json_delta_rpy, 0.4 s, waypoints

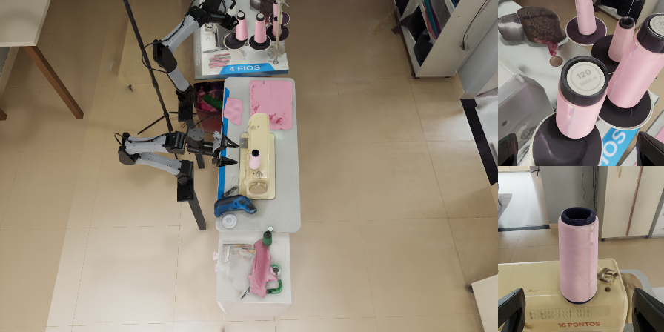R 253 -268 311, 96 -15 -25, -15 -99 0, 73. L 281 482 346, 60 54 -59, 67 -74 1, 79. Camera 262 -1008 1647, 3 45 -89, 100 -8 -1

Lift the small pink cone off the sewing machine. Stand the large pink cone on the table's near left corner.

{"right": {"position": {"x": 33.7, "y": -5.6, "z": -10.2}, "rotation": {"roll": -0.1, "pitch": 0.3, "yaw": 0.1}}, "left": {"position": {"x": 23.3, "y": 18.6, "z": -21.5}, "rotation": {"roll": 0.0, "pitch": 0.5, "yaw": -0.3}, "grip": 0.80}}
